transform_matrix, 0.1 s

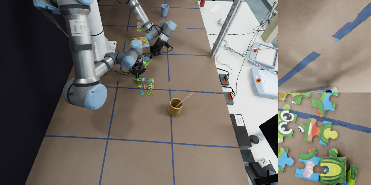R 346 -294 23, 0 0 -100, -98 -21 0, 12. L 450 -77 19, -49 -43 -76, 66 -75 0, 0. Camera 408 -1134 1004, -3 57 -82, 100 5 0
right matrix: 0.213 -0.977 -0.004 0.346 -0.977 -0.213 0.000 -0.294 -0.001 0.004 -1.000 0.023; gripper: 0.012
left matrix: 0.573 0.657 -0.490 0.450 0.496 -0.754 -0.430 -0.077 -0.652 0.004 -0.758 0.019; gripper: 0.000

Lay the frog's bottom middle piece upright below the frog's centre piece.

right matrix: -0.005 -1.000 -0.004 0.331 -1.000 0.005 0.001 -0.348 -0.001 0.004 -1.000 0.022; gripper: 0.000
left matrix: 0.571 0.658 -0.491 0.449 0.501 -0.753 -0.426 -0.074 -0.650 -0.003 -0.760 0.015
